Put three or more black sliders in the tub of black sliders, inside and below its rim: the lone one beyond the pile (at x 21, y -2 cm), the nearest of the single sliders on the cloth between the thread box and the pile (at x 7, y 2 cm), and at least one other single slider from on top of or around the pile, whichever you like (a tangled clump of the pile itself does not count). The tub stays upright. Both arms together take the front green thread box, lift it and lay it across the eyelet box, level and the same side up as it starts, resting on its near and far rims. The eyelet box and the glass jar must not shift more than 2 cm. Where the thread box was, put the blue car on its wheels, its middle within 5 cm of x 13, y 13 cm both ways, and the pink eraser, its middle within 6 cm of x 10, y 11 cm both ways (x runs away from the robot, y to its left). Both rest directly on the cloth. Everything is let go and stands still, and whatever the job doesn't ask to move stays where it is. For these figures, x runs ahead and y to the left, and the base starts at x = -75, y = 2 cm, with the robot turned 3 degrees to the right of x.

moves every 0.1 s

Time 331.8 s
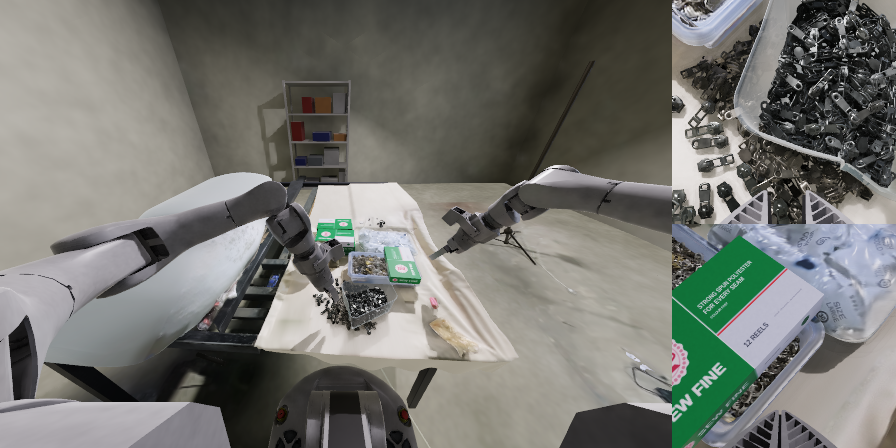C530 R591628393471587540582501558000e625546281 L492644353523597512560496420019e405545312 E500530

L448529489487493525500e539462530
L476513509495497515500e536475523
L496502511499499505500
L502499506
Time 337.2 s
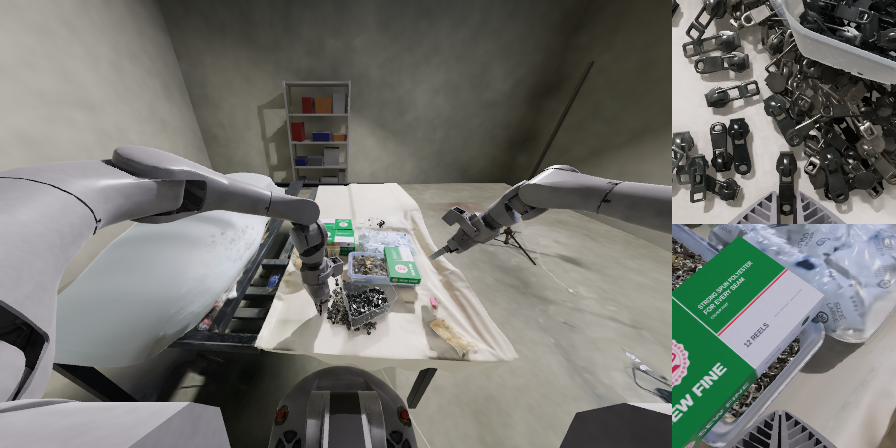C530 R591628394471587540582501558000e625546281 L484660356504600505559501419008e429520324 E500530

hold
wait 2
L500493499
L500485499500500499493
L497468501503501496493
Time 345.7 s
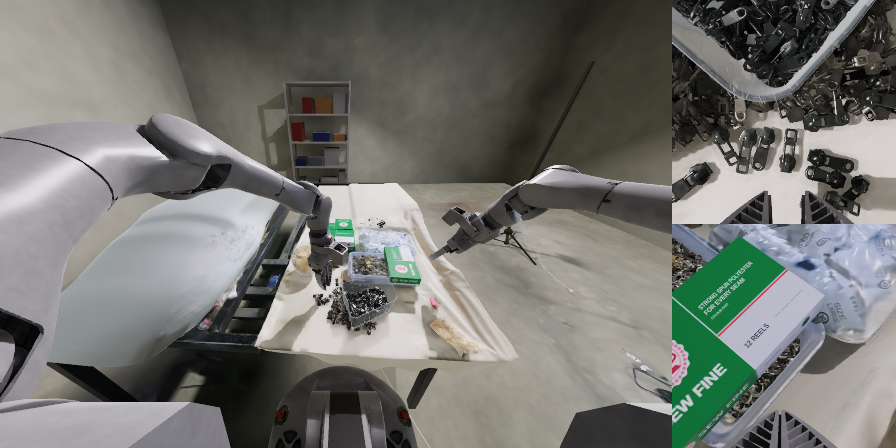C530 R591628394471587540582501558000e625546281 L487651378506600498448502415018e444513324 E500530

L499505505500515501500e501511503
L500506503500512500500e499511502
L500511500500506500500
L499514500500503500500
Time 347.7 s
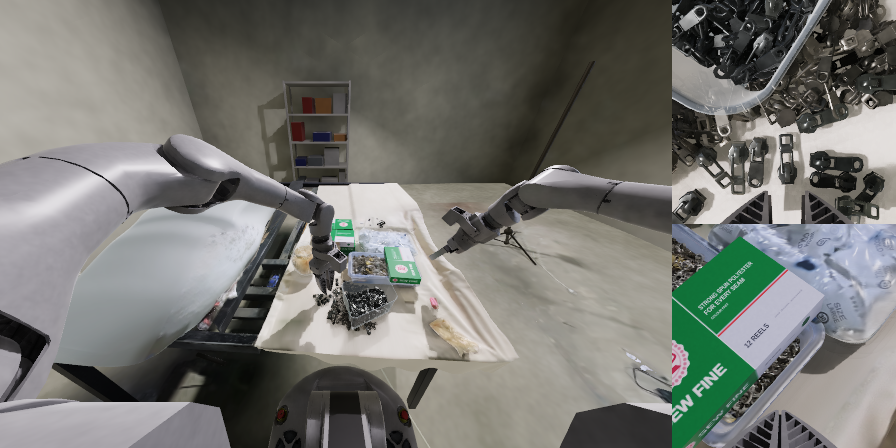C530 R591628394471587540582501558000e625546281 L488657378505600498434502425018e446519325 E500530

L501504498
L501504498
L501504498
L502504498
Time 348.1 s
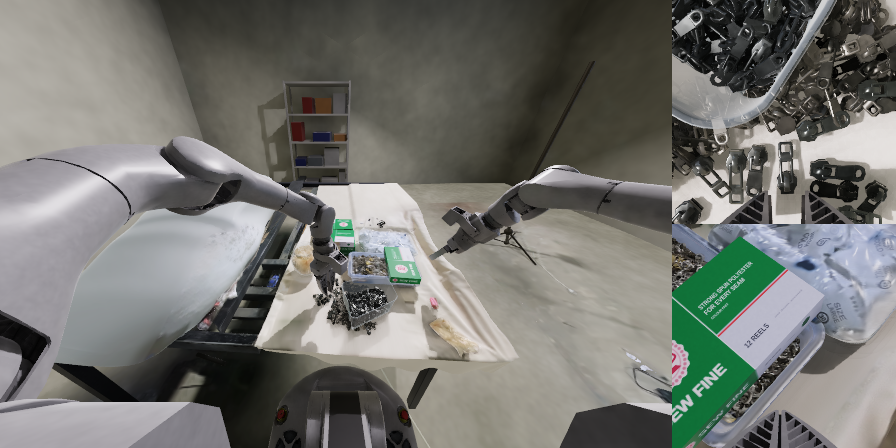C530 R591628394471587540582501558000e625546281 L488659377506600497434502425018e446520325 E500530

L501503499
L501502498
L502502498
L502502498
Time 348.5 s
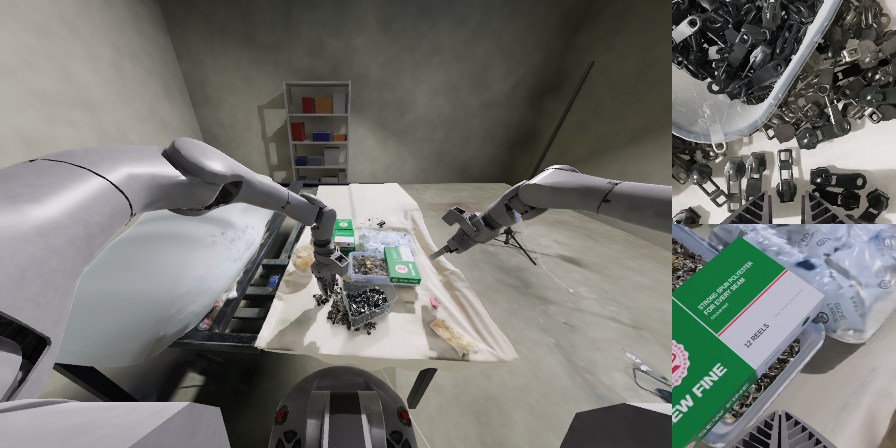C530 R591628394471587540582501558000e625546281 L489660377505600498433502425018e447520326 E500530

L502501498
L502501498
L503500498
L503500498
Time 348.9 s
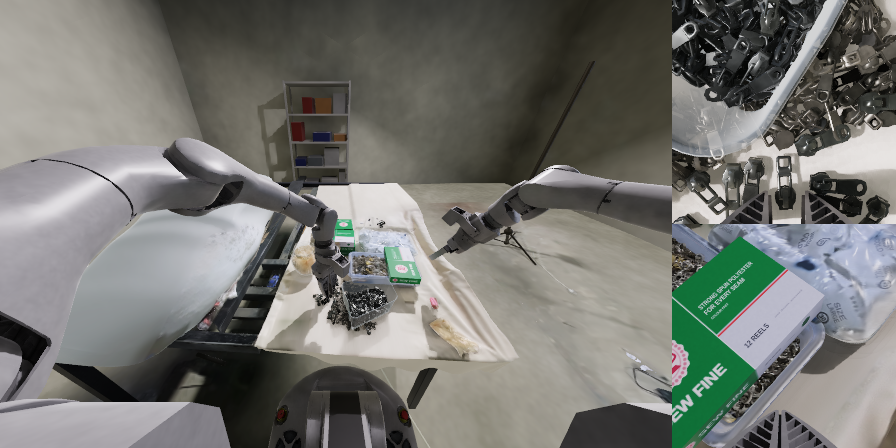C530 R591628394471587540582501558000e625546281 L490660376505600498433502425018e447520326 E500530

L502500499500499500483
L502499500500499500483
L502499500500500500491
L502499499500500500491
L500500500500500500491
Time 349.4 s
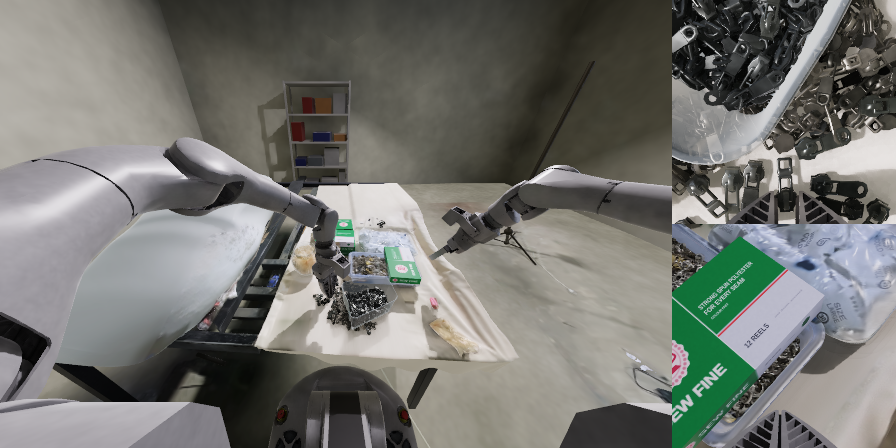C530 R591628394471587540582501558000e625546281 L490660376505600498433501425011e447520325 E500530

hold
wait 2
L500493500500498500491
L500486500500497499491
L499479502500489497491
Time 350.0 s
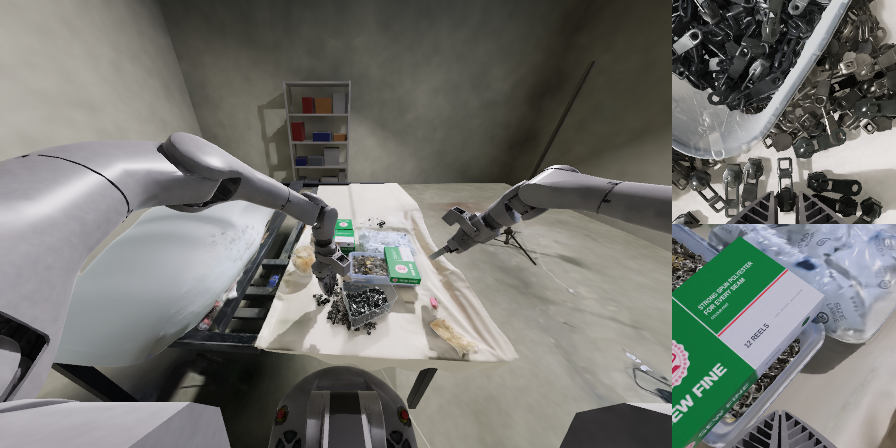C530 R591628394471587540582501558000e625546281 L490657375506600498437502423011e445517325 E500530

L499475503500481495491
L498470504501476494491
L497467504501473494491
L495465504501472494491
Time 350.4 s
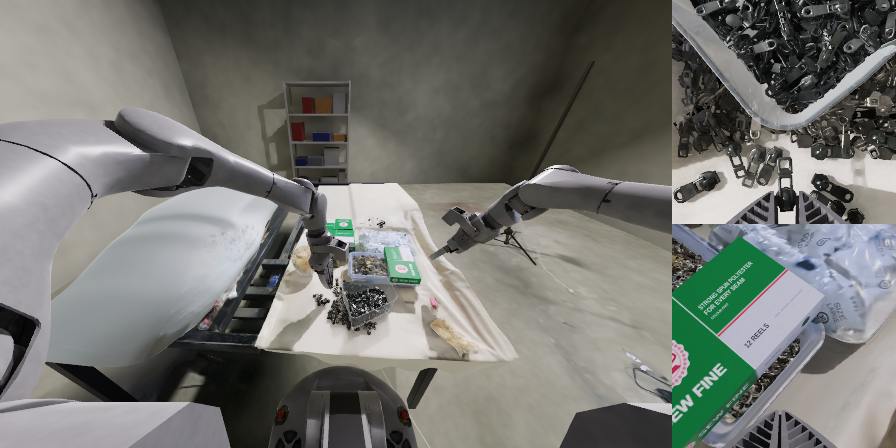C530 R591628394471587540582501558000e625546281 L490646375515599501468506406011e435510323 E500530

L495466504500472494491
L496470503500476494491e469491490
L497474503501479495491e472496491
L501484495500480496491
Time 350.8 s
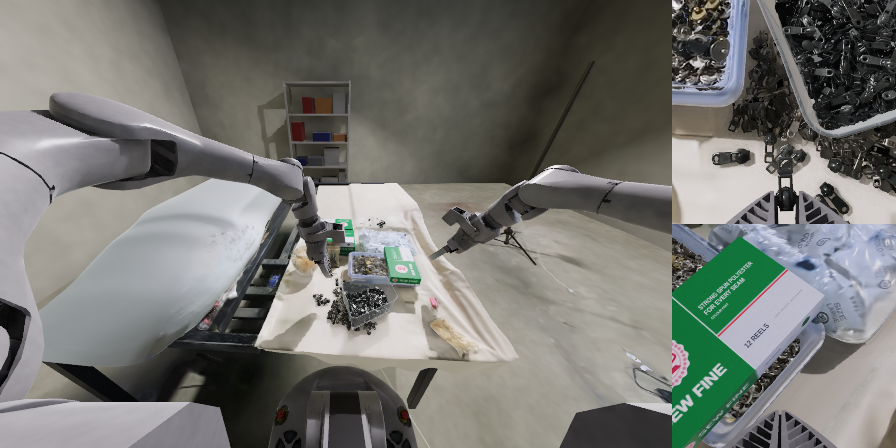C530 R591628394471587540582501558000e625546281 L491634377522597509502509400011e425505319 E500530

L506489490499481496491
L515494484499482496491
L520498480499482496491
L529503471499479496491
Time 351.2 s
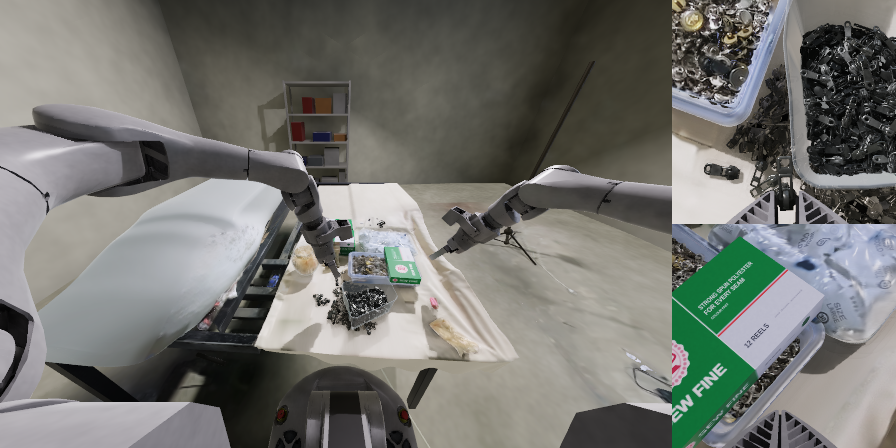C530 R591628394471587540582501558000e625546281 L499630371526595516530508405011e420508318 E500530

L536505466499476495491
L540506461498474494491
L545504460498472494491
L544512466499474494491e513523510
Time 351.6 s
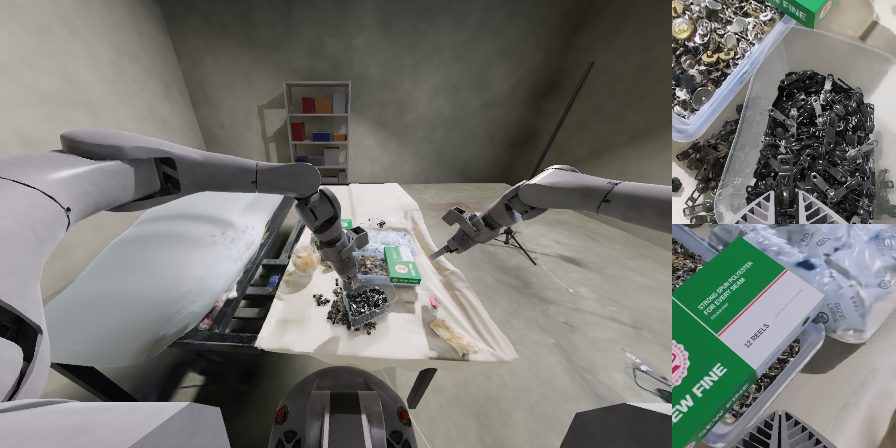C530 R591628394471587540582501558000e625546281 L514631360527593524559504419011e421515320 E500530

L538524472499477495491e518527511
L524536483499489497491
L513539495
L506532501
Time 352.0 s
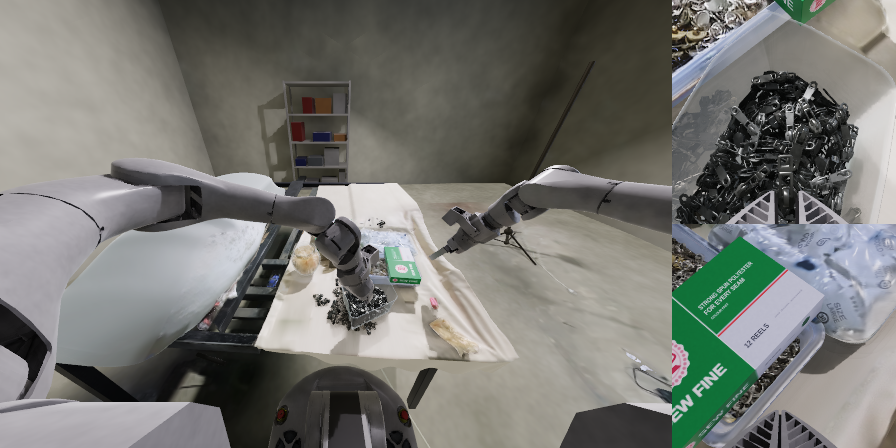C530 R591628394471587540582501558000e625546281 L522644356526592528570501429011e427524323 E500530

L505525500
L504513500
L502505498e505498501
Le503496501
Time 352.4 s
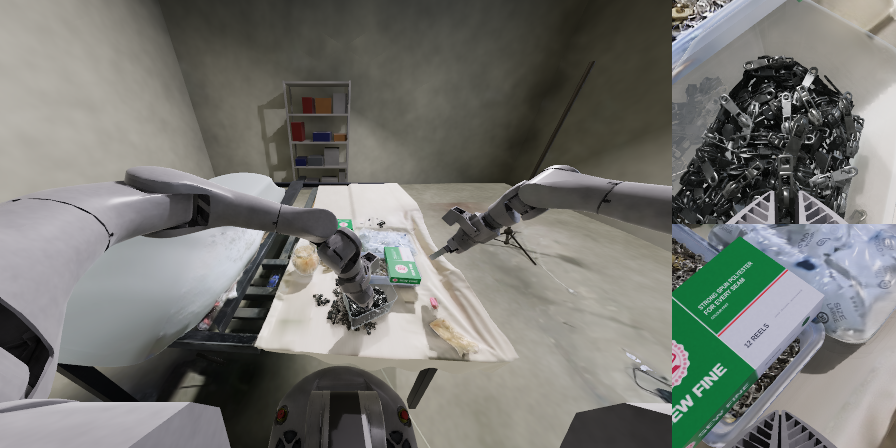C530 R591628394471587540582501558000e625546281 L523650356526593527570501429011e429527324 E500530

L502497501
L502498500
L502498500
L502498500
hold
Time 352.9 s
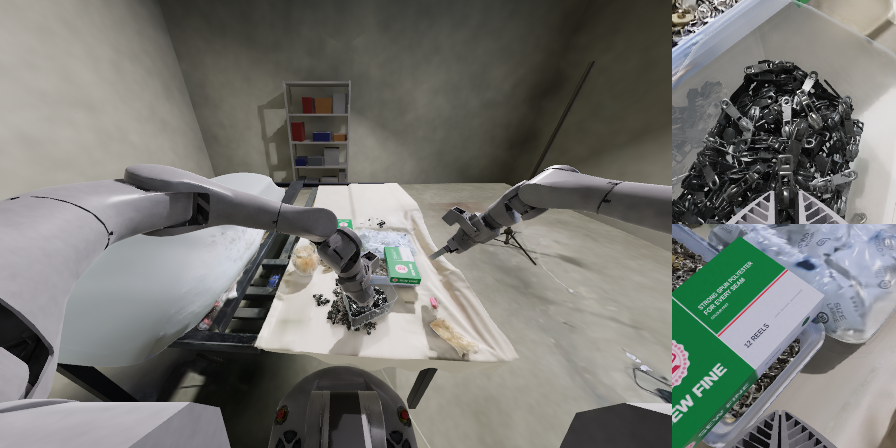C530 R591628394471587540582501558000e625546281 L523649356527592528570501429011e429526324 E500530

hold
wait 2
L500500500500500500515
L500500500500500500515
L500500500500500500513
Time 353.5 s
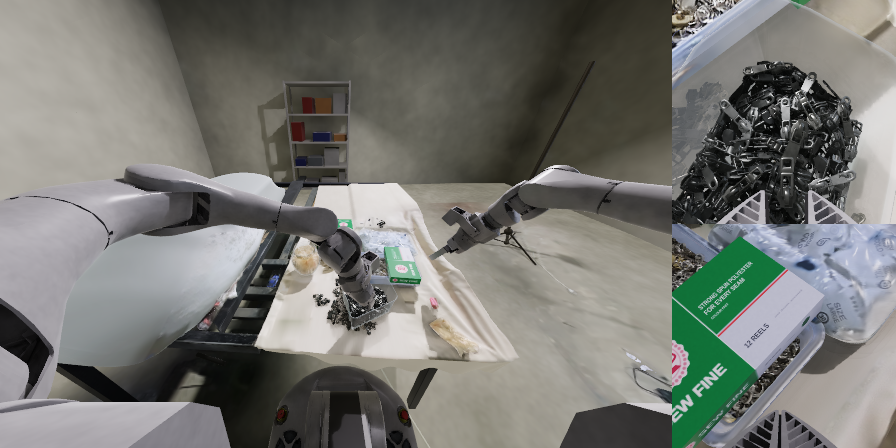C530 R591628394471587540582501558000e625546281 L523649356527592528570501429023e429526324 E500530

hold
hold
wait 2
L499493499499498500500
L497485498499497500500
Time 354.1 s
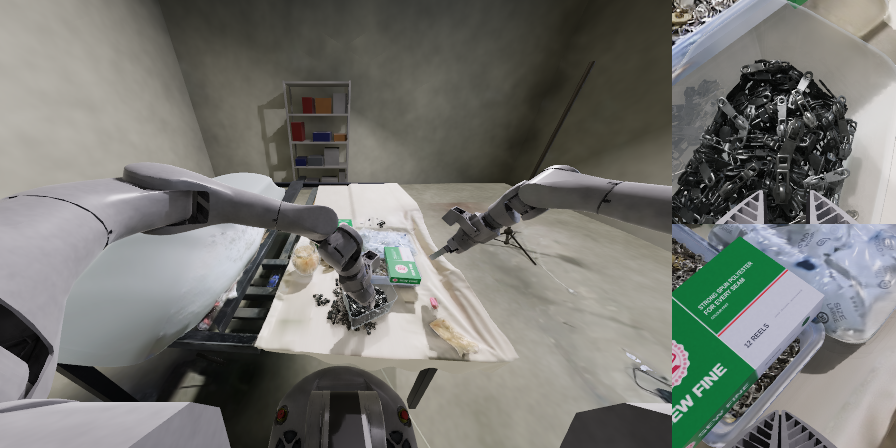C530 R591628394471587540582501558000e625546281 L523648355527593527571500429024e429526324 E500530

L493472500501494501500
L491463500501492501500
L484468513500487500500e494469494
L476477526500483500500e495470494
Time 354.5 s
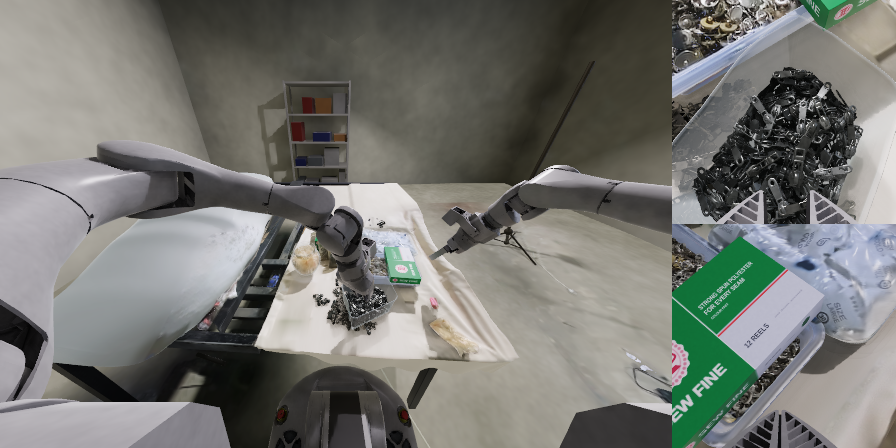C530 R591628394471587540582501558000e625546281 L519635356522593529581500441024e426517322 E500530

L470485542501479501500
L465494549500477501500
L463501549500477501500
L464502547500477501500e507491500
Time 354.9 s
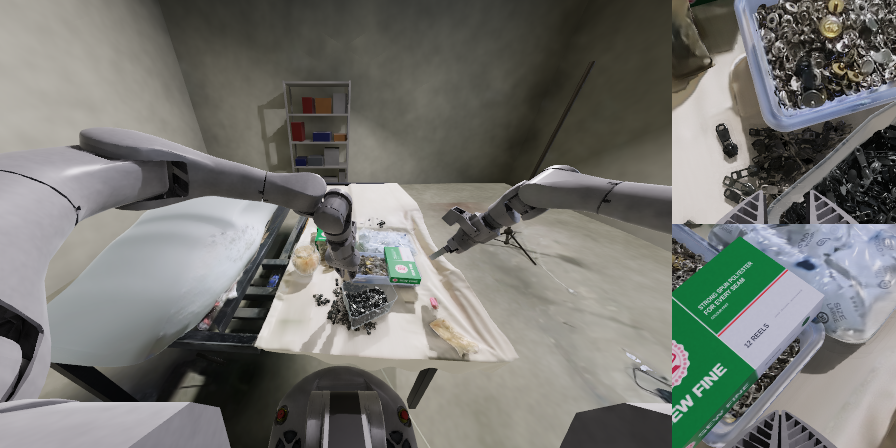C530 R591628394471587540582501558000e625546281 L506633374511594533595500469024e425514321 E500530

L469515537498480501500e515494503
L478519536499484501500
L487532520497492501500
L495542504496497501500
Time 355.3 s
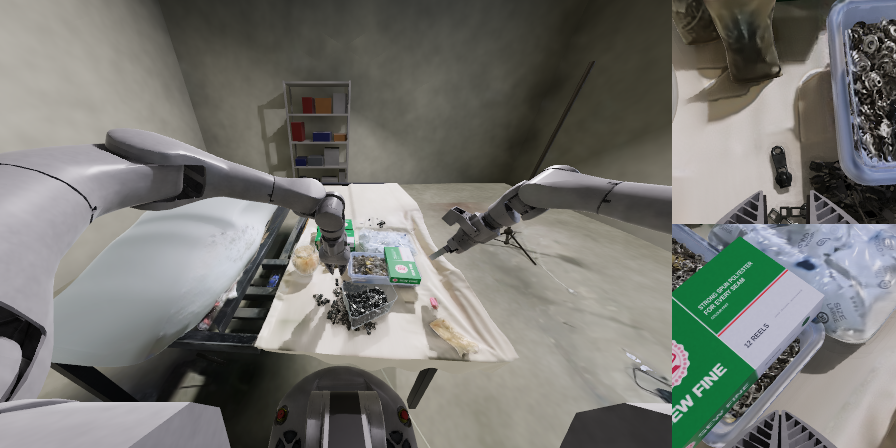C530 R591628394471587540582501558000e625546281 L499640386504594533599500487024e431515323 E500530

L497536498497500501500e519510506
L498526498e517503504
L500508503
L499502503
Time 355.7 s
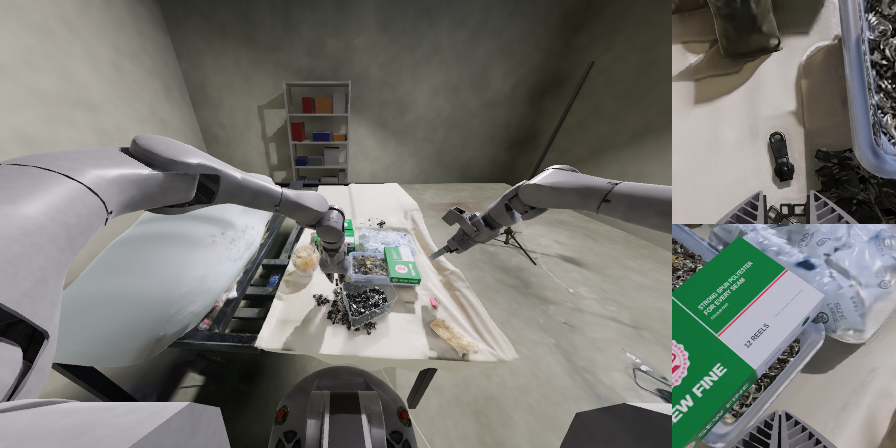C530 R591628394471587540582501558000e625546281 L498650384504595530599500487024e436517324 E500530

L498501502
L498501501
L498502501
L498502501
L498501500
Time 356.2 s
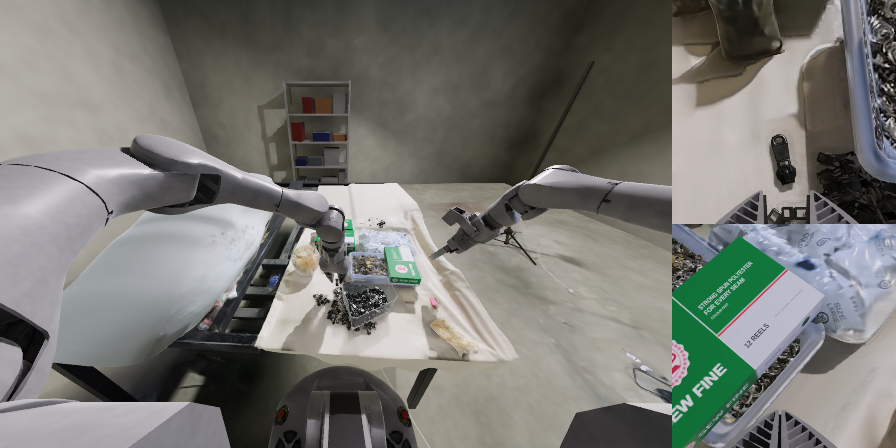C530 R591628394471587540582501558000e625546281 L498650385504595530599500487024e436518325 E500530

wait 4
L500502502499499500500
L500503504499498500500
L502504502
L503504501500499500500e510498501
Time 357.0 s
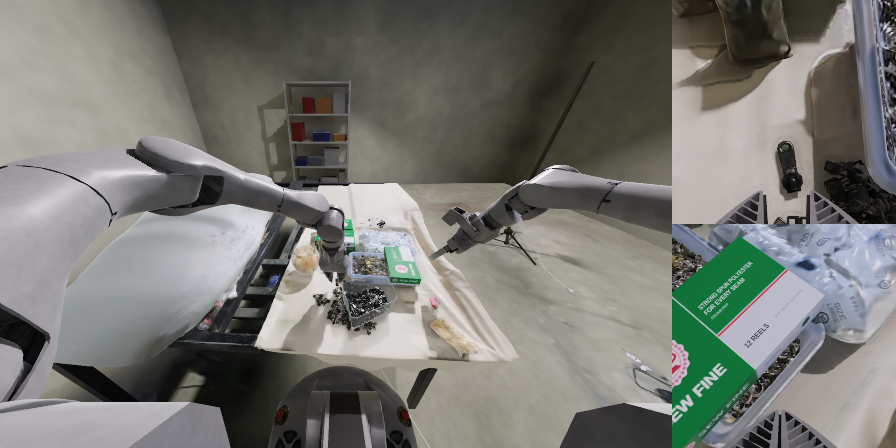C530 R591628394471587540582501558000e625546281 L497652386503595530599501489024e438518325 E500530

L503503500e510496501
L503500505500499500500
L502501505500498500500
L501503503
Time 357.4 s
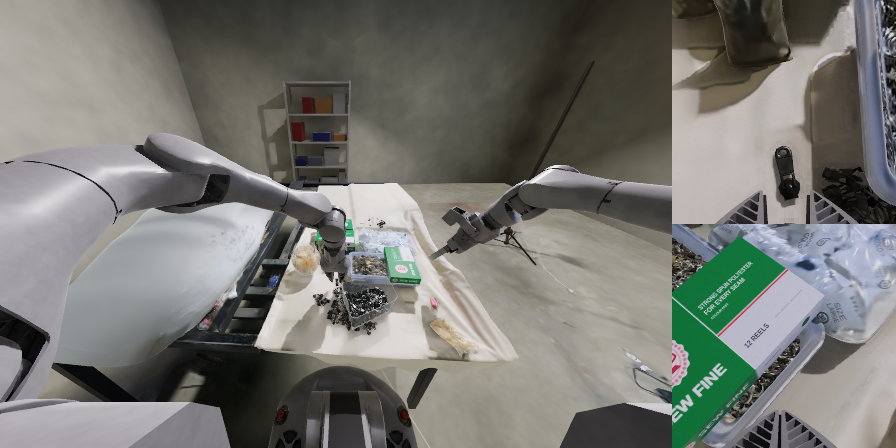C530 R591628394471587540582501558000e625546281 L498652388502595530600501491024e441518325 E500530

L501504502500498500500
L502503502
L502503502499498500500
L502503502
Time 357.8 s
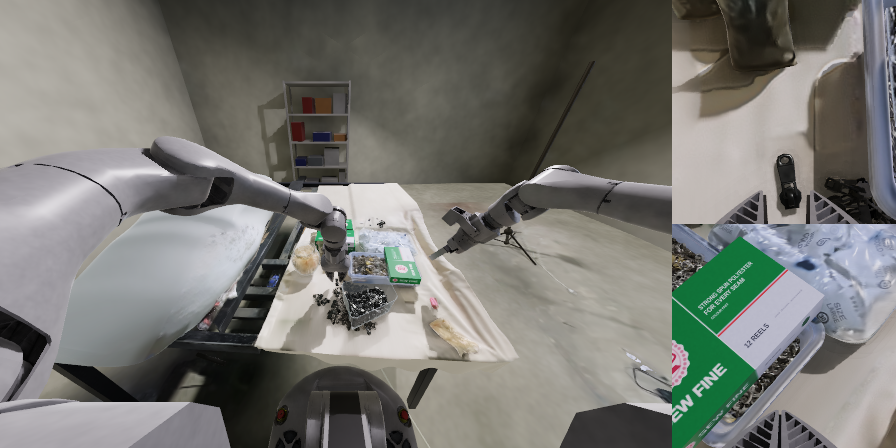C530 R591628394471587540582501558000e625546281 L498653389501595530600501494024e442519325 E500530

L502504502500498500500
L502504502
L502503501
L503503500
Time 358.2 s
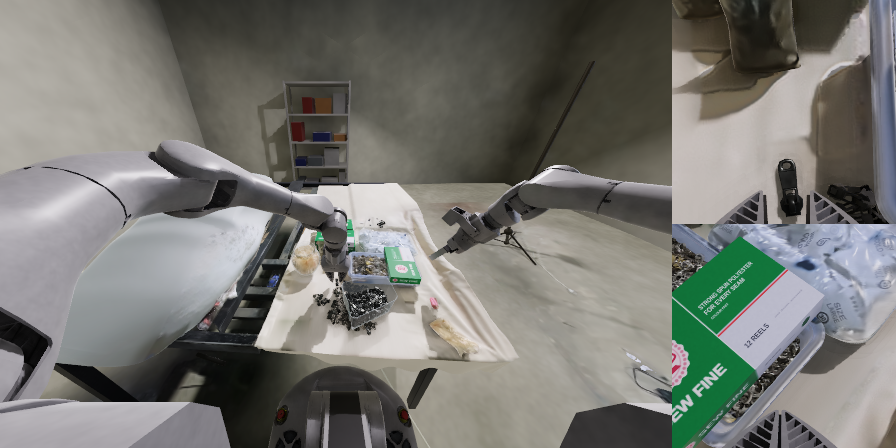C530 R591628394471587540582501558000e625546281 L498655390500595530600501495024e443520325 E500530

L503504501
L502505501
L502505500
L502505500
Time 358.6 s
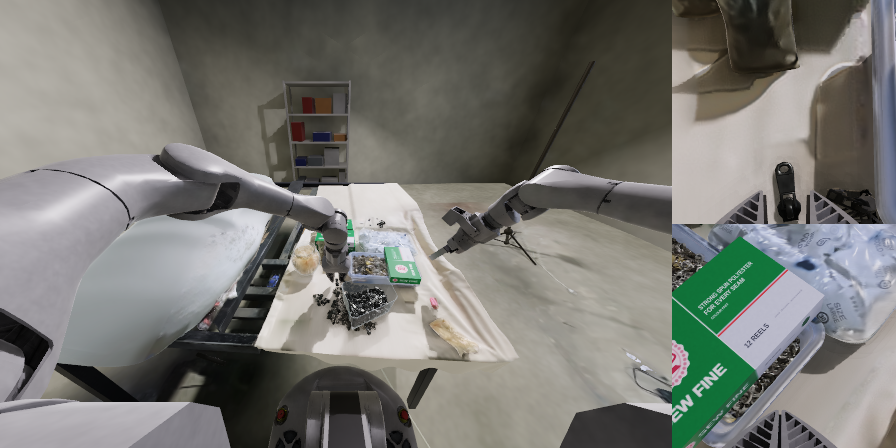C530 R591628394471587540582501558000e625546281 L498656391501595530600500496024e444521326 E500530

L501506500
L501506500
L500506500
L500506501
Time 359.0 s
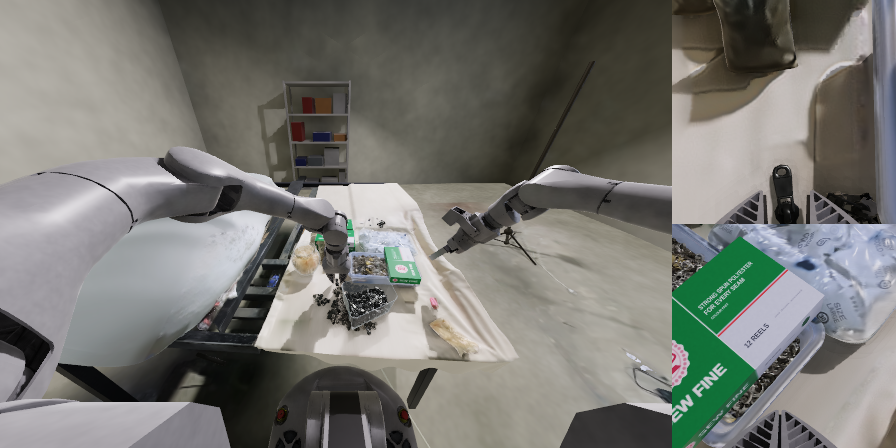C530 R591628394471587540582501558000e625546281 L499658391501595530600500496024e444522326 E500530

L500506500
L500505500
L500504500
L500503499
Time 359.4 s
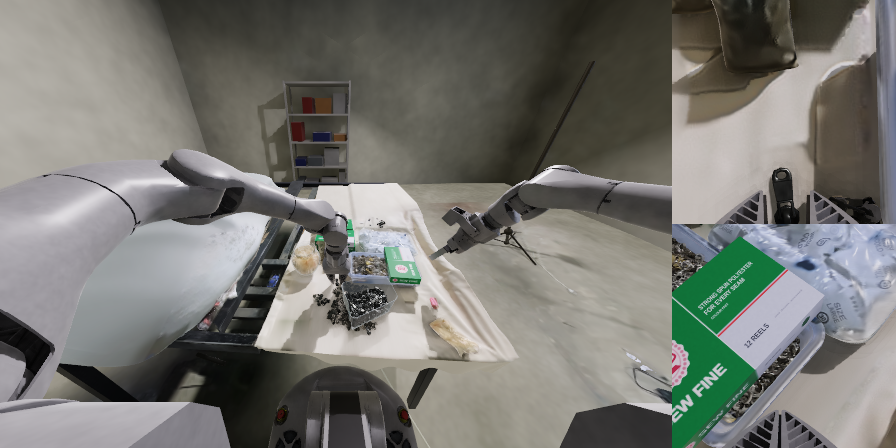C530 R591628394471587540582501558000e625546281 L499659392501595530600500496024e445523326 E500530

L500502499500500500477
L500502499500500500477
L500502499500500501488
L500502499500500501488
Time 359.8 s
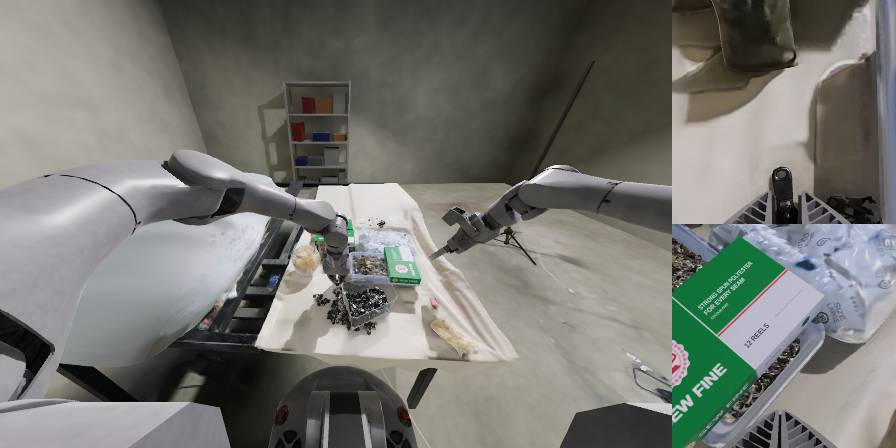C530 R591628394471587540582501558000e625546281 L499659392501595530600501496014e445523326 E500530

L500500500500500500488
hold
L500499500
L500498499
hold
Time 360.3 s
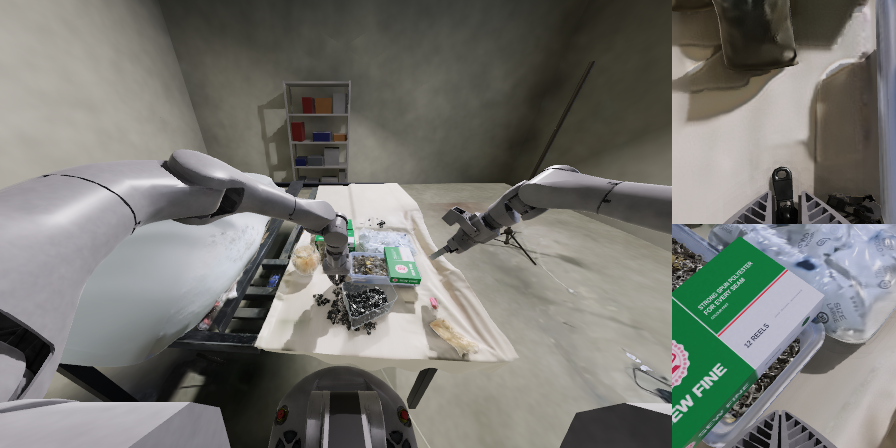C530 R591628394471587540582501558000e625546281 L499659391501595530600501496014e445523326 E500530

hold
hold
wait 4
L501493499
L500486498500502500490
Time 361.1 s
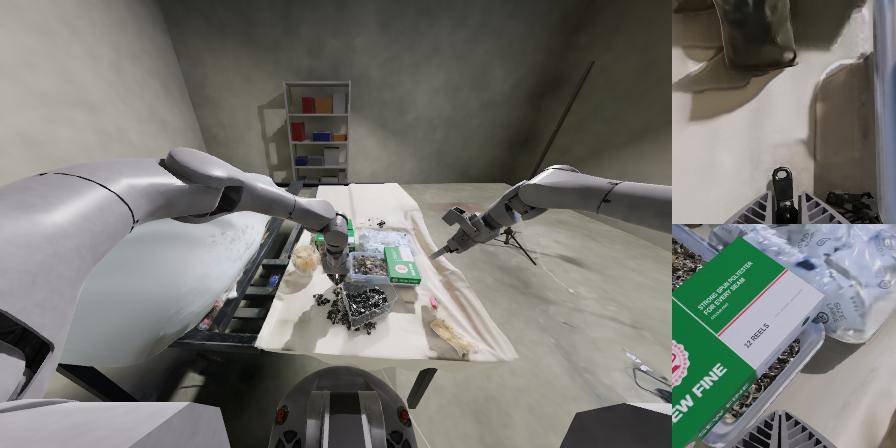C530 R591628394471587540582501558000e625546281 L499657391501595530600501496014e444521326 E500530

L500472501501508500490
L499461503502513500490
L499452504503517499490
L499448503503519499490
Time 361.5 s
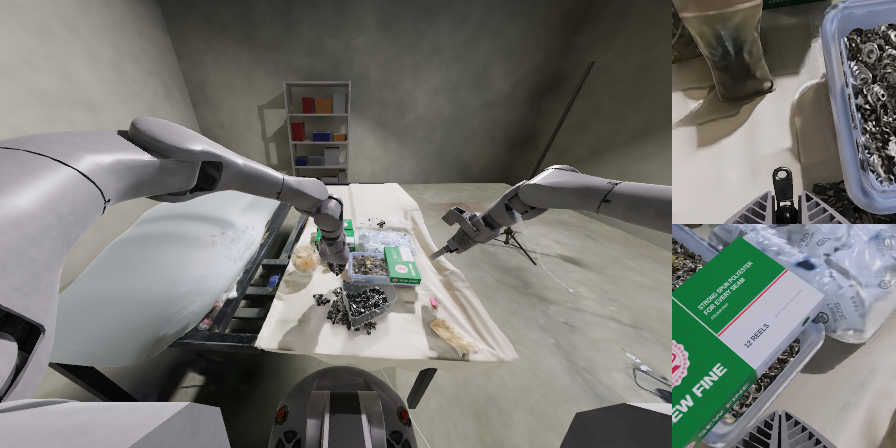C530 R591628394471587540582501558000e625546281 L499641391508594532597500476014e438511323 E500530

L506458488503518499490
L515469473502517499490
L522485458501514500490
L525495452502512500490e487497496
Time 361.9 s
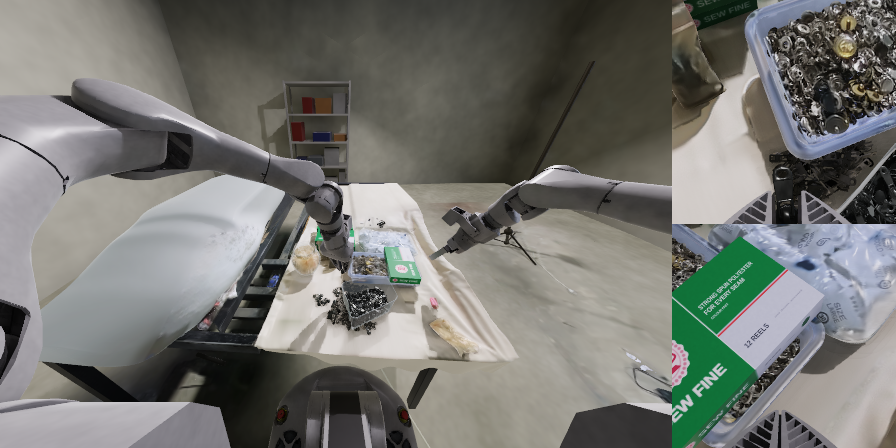C530 R591628394471587540582501558000e625546281 L504631381515594532590500457014e432502320 E500530

L526500452502511499490e490502499
L524504452501510499490
L521516464501509500490
L519527475501507500490
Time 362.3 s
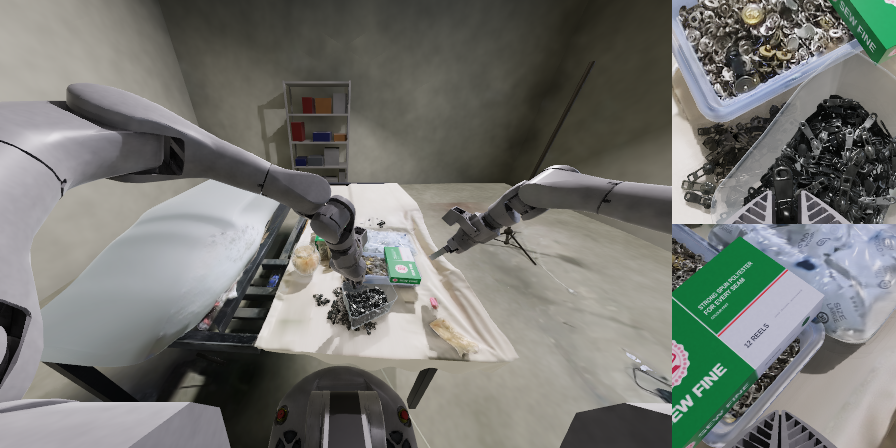C530 R591628394471587540582501558000e625546281 L515634363521592533583501444014e431504320 E500530

L511536487500503500490
L506540496
L503533501
L502525500
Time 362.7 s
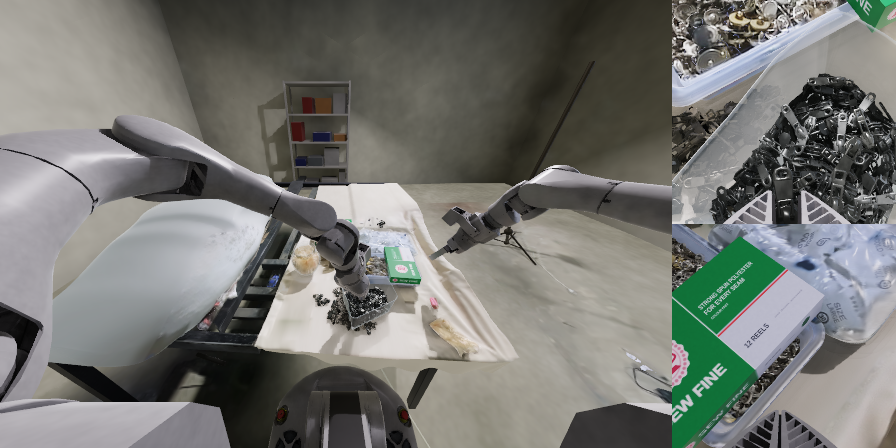C530 R591628394471587540582501558000e625546281 L518645362521592532582501443014e435511323 E500530

L501514499
L500507498
L500503499
L499503500
L499503499
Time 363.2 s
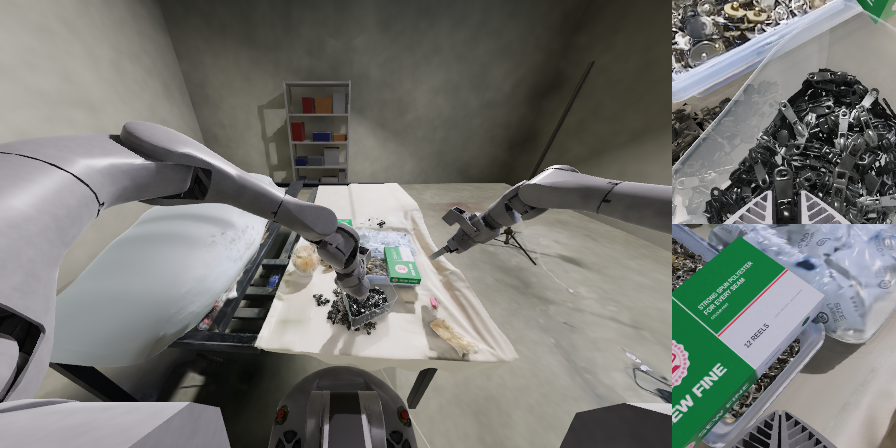C530 R591628394471587540582501558000e625546281 L518648362521592532582501443014e436514324 E500530

L499502499
hold
hold
R500500496499504499514 L500501500499501500514
R499500492498507499507 L500500500499501500514
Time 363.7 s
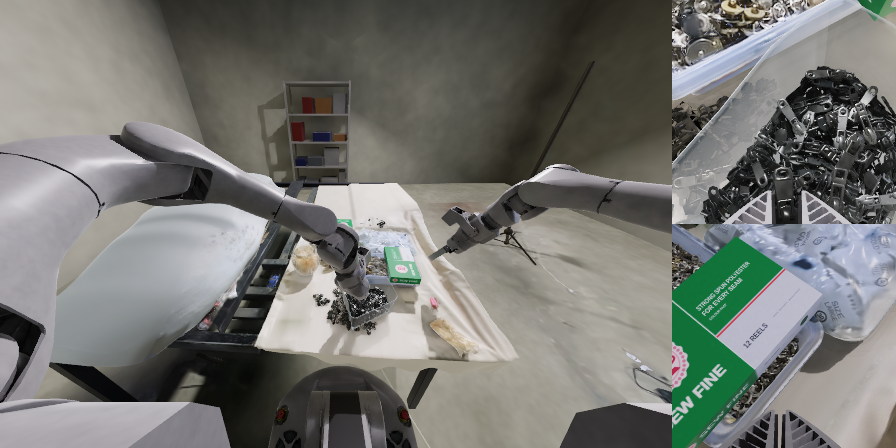C530 R591628393473587541584501555005e625546281 L518649362521592531582501442019e436513324 E500530

R500500487497510499507 L498491498500499501512
R501501485497512499500 L498481496
R501502483497513499508 L494466496499496500500
R501503483497513499507 L487456497499494500500
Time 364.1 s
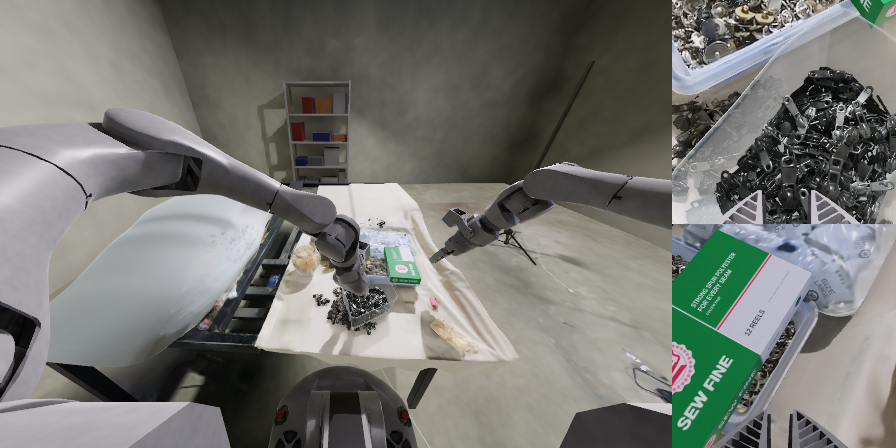C530 R590627387481589542592502539012e626545279 L516640359519593531584501446025e432508322 E500530

R502503483496512499509 L470465504499493500500
R501502484496512499507 L456479510499492500500e471477484
R501501484497513499509 L442490514498490501500e467484483
R501502484497513499506 L439491518498489500500
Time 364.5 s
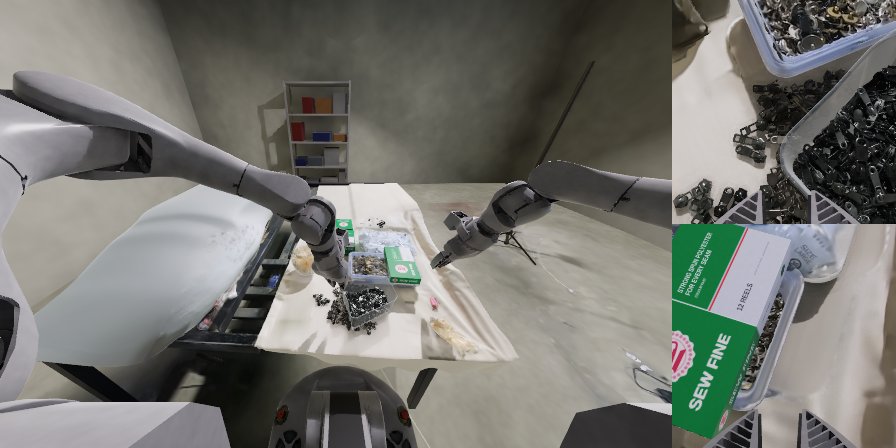C530 R590628380489591540598503521023e627545277 L496634363514594531590501456025e421501316 E500530

R500504484497513499507 L435495518497489500500
R499505483498512499506 L435495519498489500500
R499506481498513499507 L435497523498489500500
R499508479497513499505 L436499525498489500500
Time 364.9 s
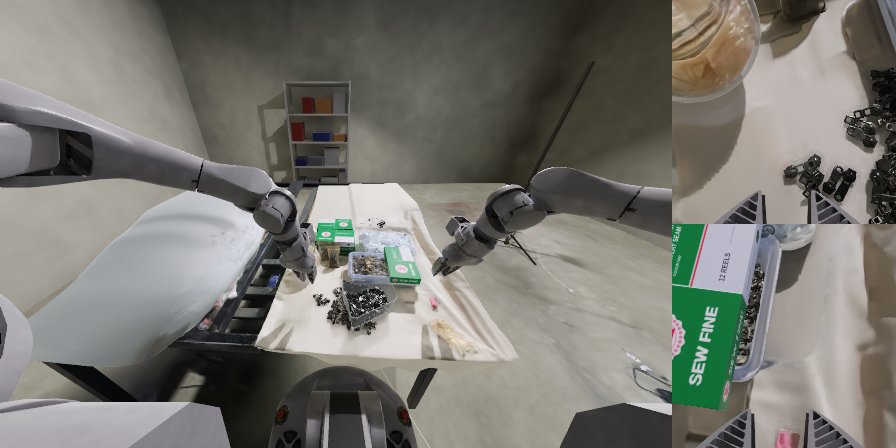C530 R590630373498593538600502503031e628545273 L470634371509595529596500470025e408501309 E500530

R499510478497513500505 L438502529498490501510
R499511476497513500500 L440505532498491500510
R499513474497513499500 L441508535499492500514e491514499
R498513474497513499500 L441512534498492501510e496517504
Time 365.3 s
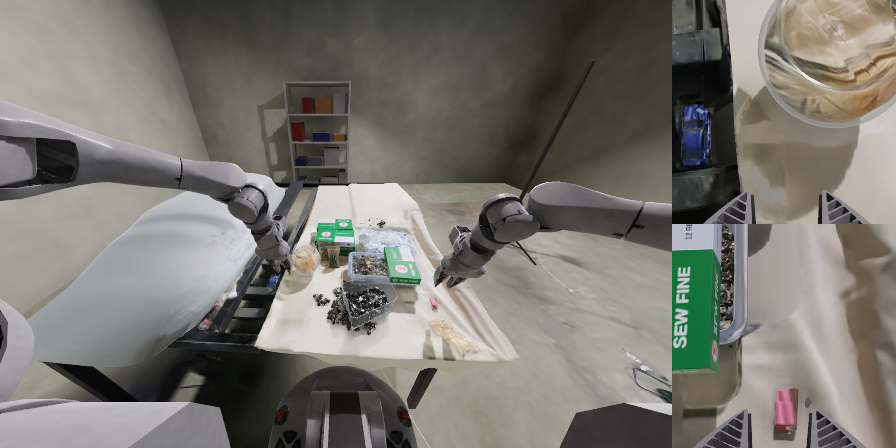C530 R589636361505595532599500485034e629546269 L445636385504596529598501482040e403504307 E500530

R498520482498511500500 L447517531497493500513
R499509505503509500500 L451519530498494500509
R502516505501505500500 L466528524498496500506
R501519505 L479538517
